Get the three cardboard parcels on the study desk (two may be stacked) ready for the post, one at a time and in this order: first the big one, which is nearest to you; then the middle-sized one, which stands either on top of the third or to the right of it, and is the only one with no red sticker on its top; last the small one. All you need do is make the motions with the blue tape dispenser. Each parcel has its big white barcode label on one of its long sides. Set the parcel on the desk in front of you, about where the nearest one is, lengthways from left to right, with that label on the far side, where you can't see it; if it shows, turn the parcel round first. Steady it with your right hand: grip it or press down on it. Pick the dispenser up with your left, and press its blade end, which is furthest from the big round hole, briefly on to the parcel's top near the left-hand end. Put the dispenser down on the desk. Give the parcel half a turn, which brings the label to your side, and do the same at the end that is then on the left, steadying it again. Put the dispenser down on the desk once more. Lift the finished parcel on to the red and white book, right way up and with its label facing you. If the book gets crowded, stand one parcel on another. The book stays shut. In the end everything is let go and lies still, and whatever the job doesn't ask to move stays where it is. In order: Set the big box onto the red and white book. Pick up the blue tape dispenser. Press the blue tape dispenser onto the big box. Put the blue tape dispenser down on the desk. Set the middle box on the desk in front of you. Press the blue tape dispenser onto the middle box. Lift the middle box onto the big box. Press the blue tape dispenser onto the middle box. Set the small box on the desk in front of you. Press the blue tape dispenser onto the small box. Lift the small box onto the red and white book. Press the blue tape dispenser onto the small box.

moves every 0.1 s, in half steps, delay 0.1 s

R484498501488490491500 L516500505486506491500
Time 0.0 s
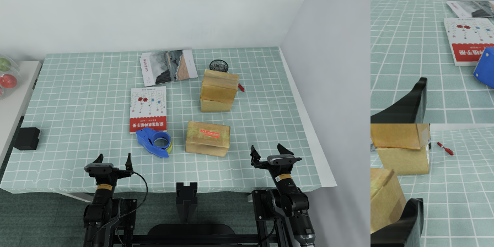C563 R576695324484534593599505515100 L436694315501540592600497500100

R470494503479478485500 L532500509473510483500
R438486509463456470500 L559496523447518468500
R450486508473464477500 L549492520459514474500
R472490507487478483500 L531492513479508483500
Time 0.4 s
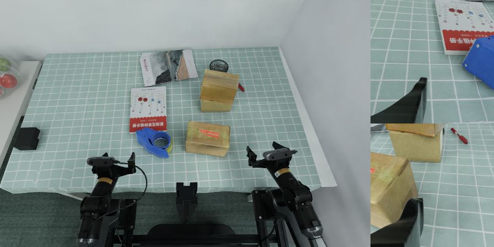C563 R568694324473549583595501531100 L442695318513558581599484495100

R494498502496492492500 L512496505494502494500
R500500502498496494500 L506496502
L504496502
L504496502
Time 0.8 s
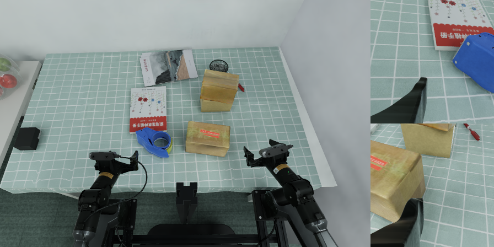C563 R568694324473552581594498533100 L443695318515559579598482495100

L502496502
L502496502
hold
hold
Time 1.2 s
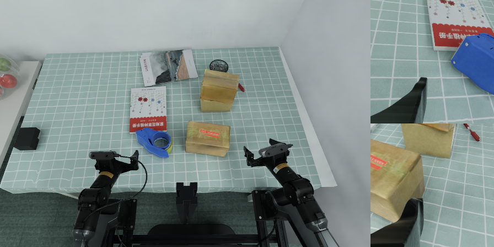C563 R568694325473552581594497534100 L443695318516559579598481495100

hold
hold
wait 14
R482496505490488492500 L518498507486502493460
R464494508483476485500 L535496514473506485460
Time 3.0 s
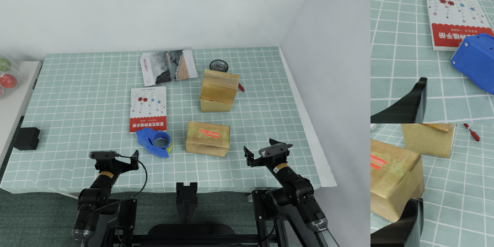C563 R567694325472554580594497535100 L444695319517561578598480494086

R429488519471450475500 L561496525451504480465
R445492514479460479500 L555498523457500486484
R423490519473444477500 L573500533443494487495
R397488525471430481500 L592506550434478499500
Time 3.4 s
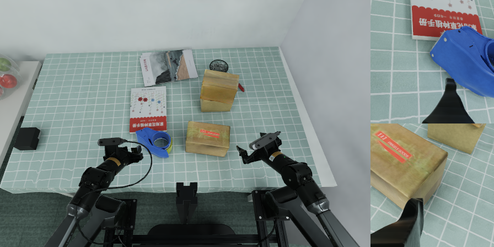C563 R558692327463568563582491557100 L454694324525576559595470499051

R372486532469414481500 L615508565426464507500
R356486534478404489500 L615510571445444522500
R350486533484400497500 L607514571463434532500
R367488528492412506500 L576512551483440531500
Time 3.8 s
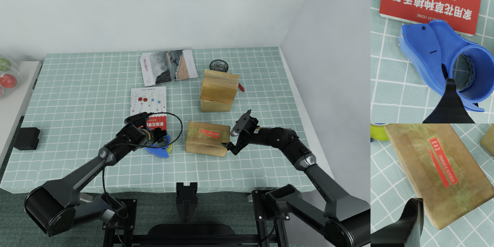C563 R537691334448581528542496591100 L475696337508595532594482530051

R385484523495424514500 L546506536493452526500
R426488509497452512500 L515502515497472518500
R458492500500472510500 L498498504500486510500
R482494493498488506500 L488498495500494506500
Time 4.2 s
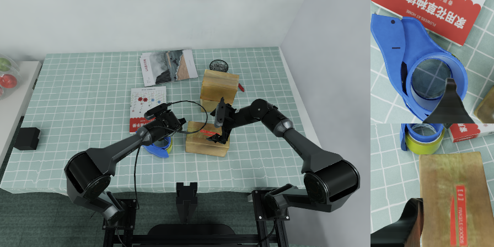C563 R524689338439578509511498599100 L482697342492595530587492548051

R490494492498494504500 L488498495
R494494494 L490500496
R494494494 L490498496
R496496494 L492498496
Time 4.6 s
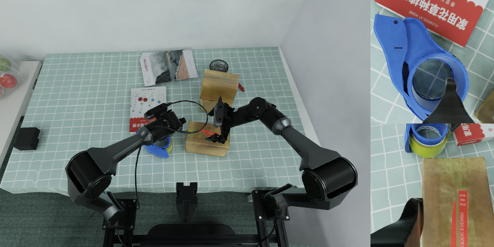C563 R523689338438578507509498600100 L482697342491595530587493549051

R496496496 L494500496
R498496496 L496500498
hold
hold
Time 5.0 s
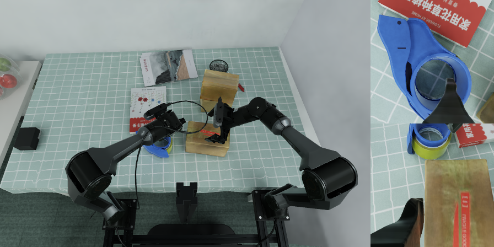C563 R522689337437578506509499600100 L481697342490595529587494549051

hold
hold
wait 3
R494512496510500500500 L500504504500490498500
R488526493518500499500 L498508506500480496500
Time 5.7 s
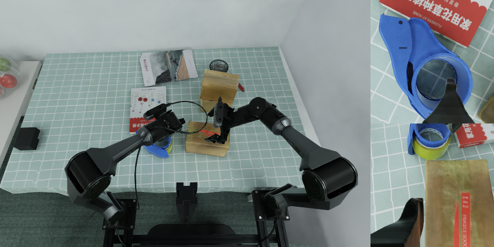C563 R522689336437577506508499600100 L481697342490595529586493550051

R484544493526500497500 L497516512500462492500
R484554497530500495500 L495524518500448490500
R490550504522502497500 L497528522502440490500
R498542510514502499500 L497528524503436488500
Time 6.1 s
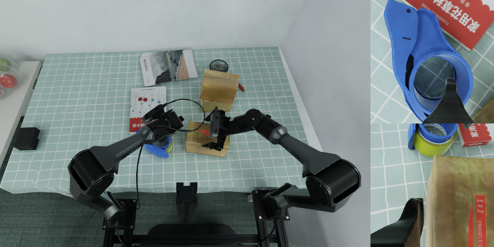C563 R520697334438577515506486599100 L480700343488595528572489569051

R501524516506502500500 L495530522502446492500
R503516518 L495534518500456496500
R503512518 L495542512494472504500
R505510520496504498500 L494546510492486508500
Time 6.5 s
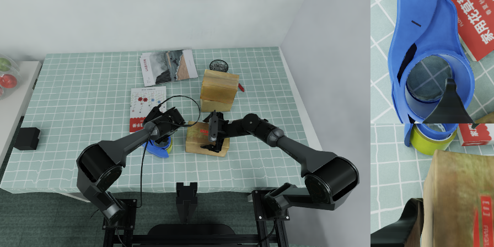C563 R519699336437576516506484599100 L478706344483596524551488585051

R505508518490504500500 L494546506490494510500
R505508516484504501500 L494546504490496510500
R504512510480502501500 L494544504490496510500
R504516506478502501500 L494540506490496508500
